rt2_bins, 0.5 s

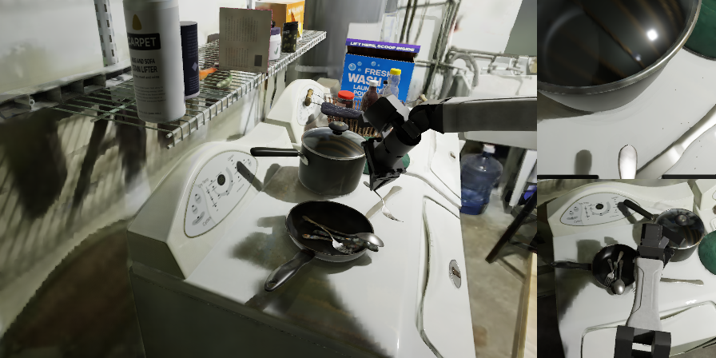R 493 -108 83, 44 -42 -79, -65 -75 4, 7. Camera 291 679 537, 47 -72 -51, -82 -57 6

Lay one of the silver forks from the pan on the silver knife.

0 123 85 119 130 131 119 255
